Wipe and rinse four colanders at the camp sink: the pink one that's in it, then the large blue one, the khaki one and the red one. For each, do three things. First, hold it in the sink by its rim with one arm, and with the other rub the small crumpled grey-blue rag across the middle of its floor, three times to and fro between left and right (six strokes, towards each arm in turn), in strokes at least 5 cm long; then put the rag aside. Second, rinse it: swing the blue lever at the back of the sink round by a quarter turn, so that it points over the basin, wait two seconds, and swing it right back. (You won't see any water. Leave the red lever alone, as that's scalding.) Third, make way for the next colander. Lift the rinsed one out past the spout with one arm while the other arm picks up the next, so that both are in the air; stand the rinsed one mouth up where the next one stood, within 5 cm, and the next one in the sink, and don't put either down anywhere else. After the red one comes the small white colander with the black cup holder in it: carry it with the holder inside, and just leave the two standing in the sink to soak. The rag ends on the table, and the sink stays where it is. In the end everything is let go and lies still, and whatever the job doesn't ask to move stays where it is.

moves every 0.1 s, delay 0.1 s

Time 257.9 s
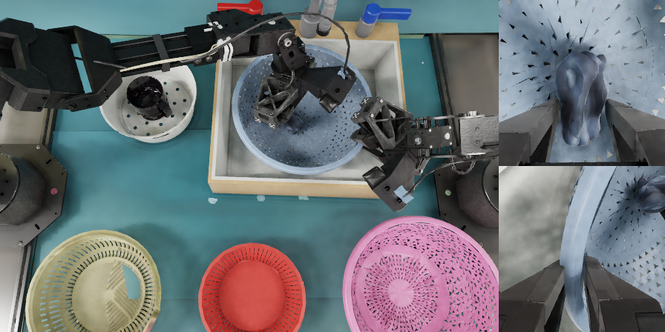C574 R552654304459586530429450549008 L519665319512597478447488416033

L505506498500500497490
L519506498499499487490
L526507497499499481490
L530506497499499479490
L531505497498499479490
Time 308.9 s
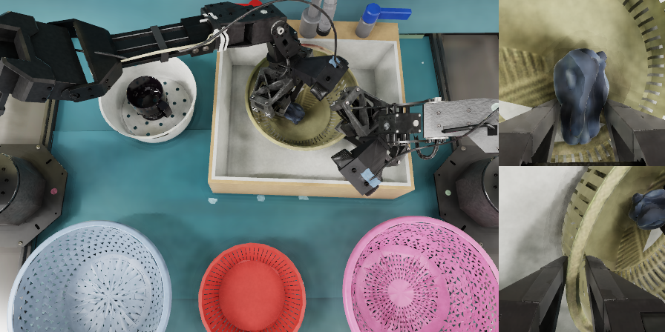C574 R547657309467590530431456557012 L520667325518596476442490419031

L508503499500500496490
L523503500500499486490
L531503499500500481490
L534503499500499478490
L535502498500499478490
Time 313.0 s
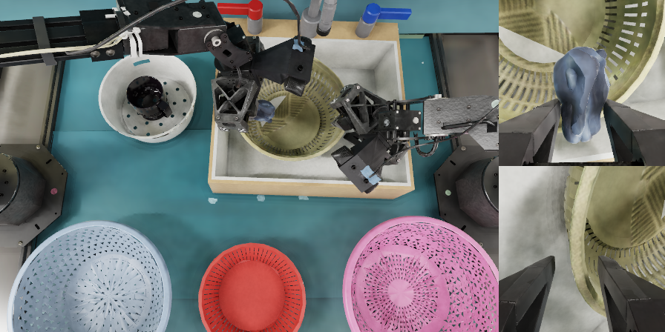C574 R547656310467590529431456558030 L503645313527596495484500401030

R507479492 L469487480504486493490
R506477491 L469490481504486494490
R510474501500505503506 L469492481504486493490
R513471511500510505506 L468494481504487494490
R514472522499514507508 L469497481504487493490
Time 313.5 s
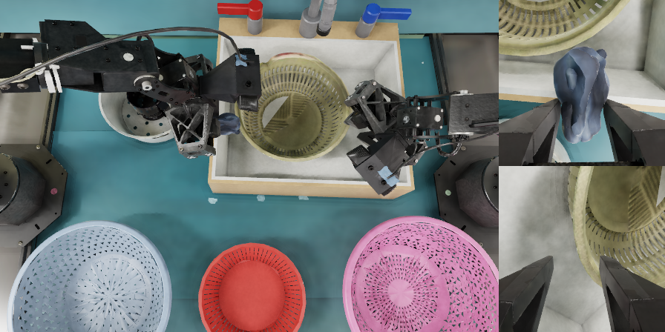C574 R551649308467590530432456559034 L487643305533594507508505400030

R515475530499518507506 L470501481504487494490
R512479534499519508507 L472506482503487494490
R510480535499519508500 L473511481503488494490
R508480536499519509500 L478518481502489494490
R508480538499519509500 L482523481502489494490
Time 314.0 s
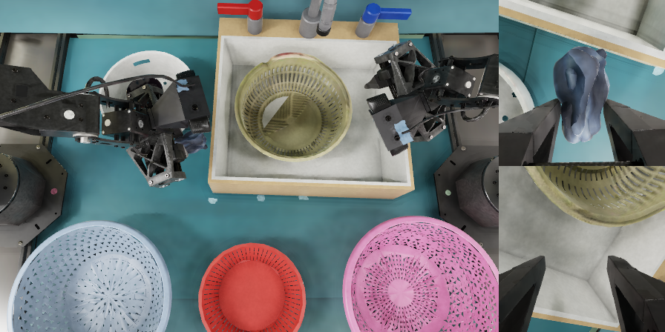C574 R559642320469588536454453575044 L473647298536591518531507405030

R508480538500519509500 L488527483501490495490
R508480538500519509500 L491530483501491495490
R508481538500519509500 L494534485501493496490
R508482539500519509500 L495539485500494498490
R509483539500519509500 L498540490
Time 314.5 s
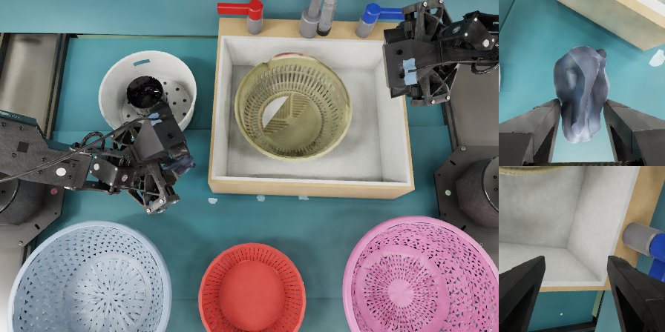C574 R565636335471585543482451585044 L468660291539588526550503413030

R509483539500518509500 L499541494
R504487527500512507500 L500528498
R503488525500511506500 L500514498501503501490
R503488525500511506500 L500506498
R504488527500511506500 L499504498
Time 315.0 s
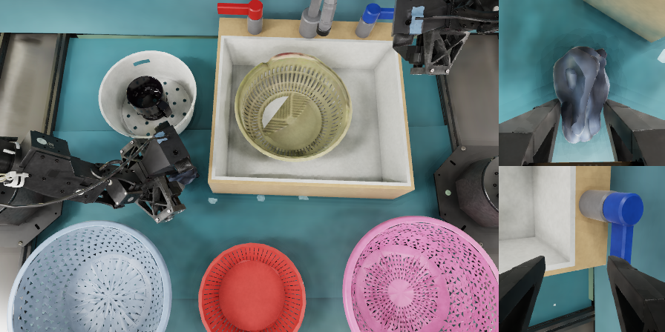C574 R569632348474584548507452587044 L468671290540588527551503414030

R502490519501508505500 L499504499
R501492516501507504500 L499503498
R500493516501506504500 L499502499
R501493517501506504500 L499502499
R501492515501506504500
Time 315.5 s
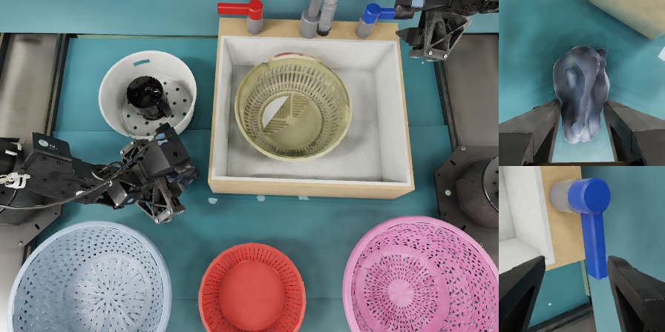C574 R571632353475583550517453587044 L468672289539588527550504414030

R501493514500505504500
R500493514501505504500
R500493514501505503500
R500492513501504503500
R499492510502503502500 L500500500500500500527
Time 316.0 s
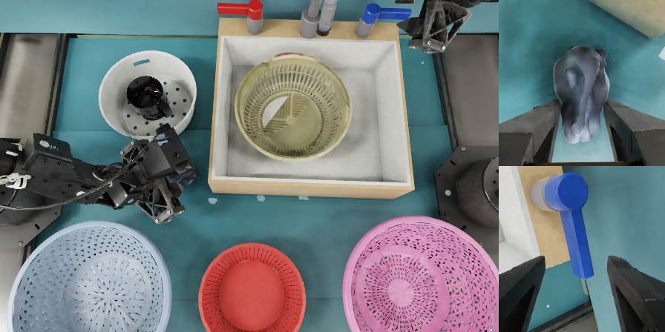C574 R572632357476583550524455586044 L468672289539588527550504414030

R498492507502502502500 L500500500500500500527
R498492506 L500500500500499500522
R497492506 L500499500500500500505
R497492505
R497492505
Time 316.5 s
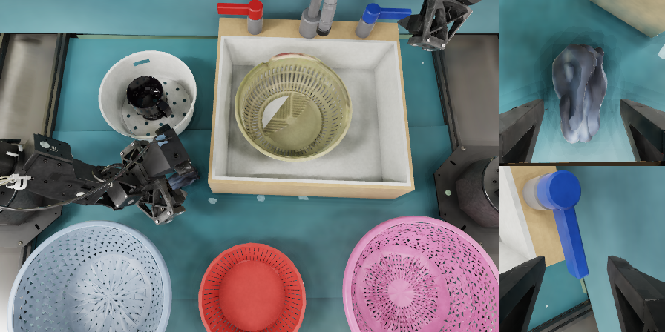C574 R573632358477583551526455585044 L468672289539588526551503414055

R498494504
R498496503
hold
hold
hold
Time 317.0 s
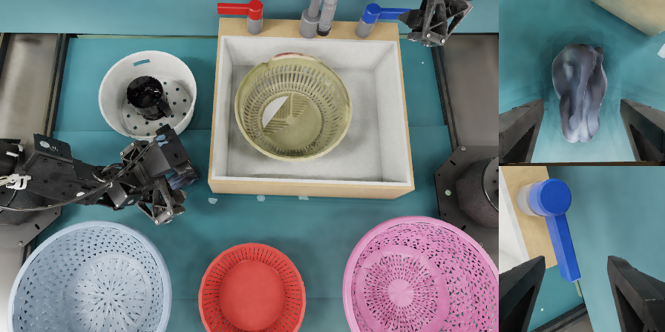C574 R572630359476582552527454585044 L467672289539588526550504414055

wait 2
R500511503 L496488498
R498521505 L491478495
R498528506 L492469489498498500500
R500534504 L494466483496497500500
R500530503 L505472477491496500494
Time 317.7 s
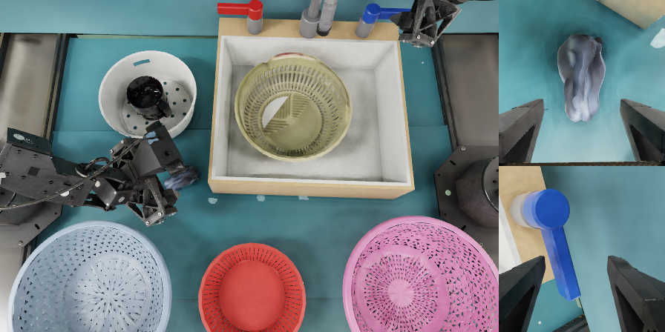C574 R570635362475581553527453584044 L465665287538589526551504414055

R501525501 L516477472487496500494
R502516496497503501500 L521485468484495501493
R501510491496507504500 L524489466483495501500
R501506487495510506500 L524494465483495502500
R499505485495511506500 L525496466483496502500
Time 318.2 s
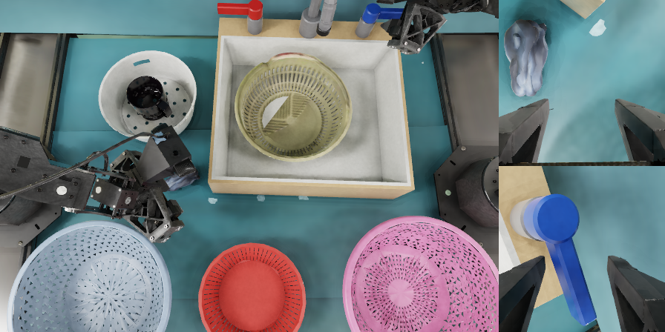C574 R570642363475581553537458583044 L471657273534594508557486419047

R497502483495510506500 L525497466483496502500
R496501482495509507500 L525497466482496502500
R496500481494510507500 L526497466482496502500
R495501480493511508500 L526496466482496502500
R493502478493511508500 L526497467482496502500
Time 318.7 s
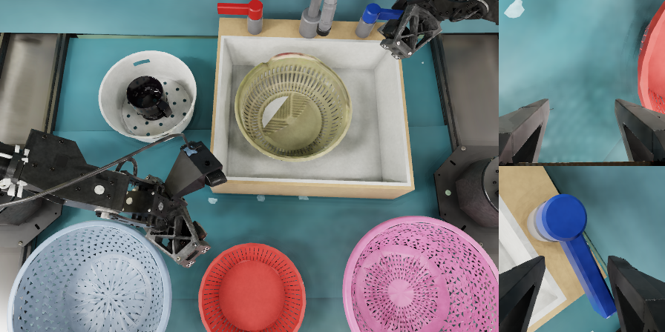C574 R568641359475582551558470576045 L480656259530594485562469428047

R492502478493510508500 L526496467482496502500
R494503482495505504500 L519497479488497501500
R493503482494505504500 L511497490494498500500
R491502481493508506500 L507498497
R488501481493511507500 L505498499
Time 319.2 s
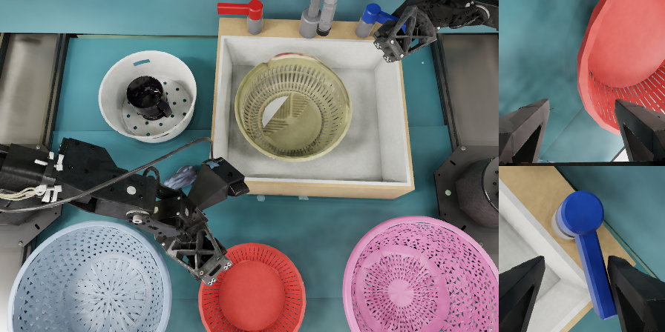C574 R565641354473584548572484567045 L485655250528592471565460435047

R487501483492512508500 L505499500
R486499485493511507500 L505498500
R485498489493511508500 L504499501
R484497491493511507500 L503498501
R485498492494510507500
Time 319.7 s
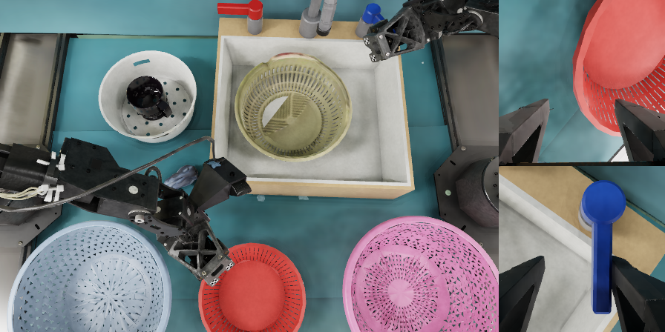C574 R561640350473585544587502550045 L486655250529591471565459436047

R487498493496505504500
R487498494496505504500
R487498495495507505500
R489498496496505505500
R489498496496506505500
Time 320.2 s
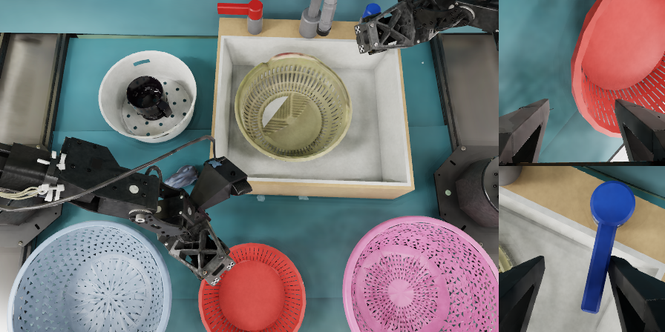C574 R558640350472586542592511537045 L487655250529591471564459436047

R488498497495509506500
R490498497496505504500
R493499496
R495499496
R496499496
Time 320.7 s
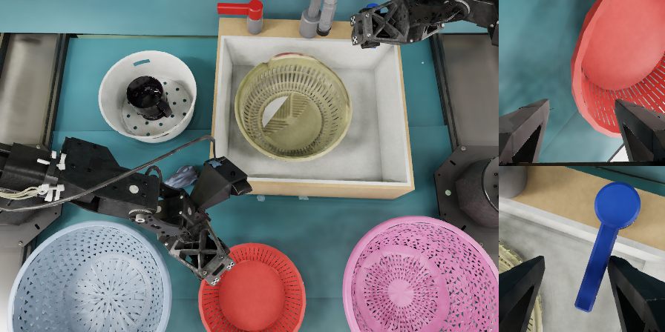C574 R555640350471587540595519527045 L487655250529591471564459436047

R496499496
R496498496
R496499497
R497499497
R496499497
R497499498
R497499498
R497499498
R500500500498503502500
R503502502496508504500
R506503504494512506500
